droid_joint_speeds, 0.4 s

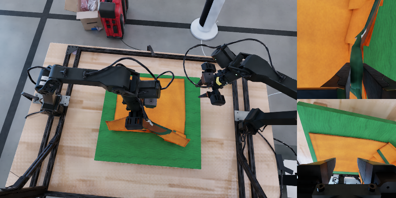R joints -35 70 60 -57 -25 -43, 97 -199 197, -14 53 -84, -98 -22 2, 46. L joints -1 113 114 -76 12 -6, -40 37 221, -20 -25 -95, -98 -3 21, 12. Camera -251 -3 971, 35 2 -94, 9 -100 1

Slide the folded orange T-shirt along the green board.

[0.00, 0.00, 0.00, 0.00, 0.00, 0.00, 0.41, 0.67, 0.10, -0.53, 0.37, 0.79, 0.65, 1.00]
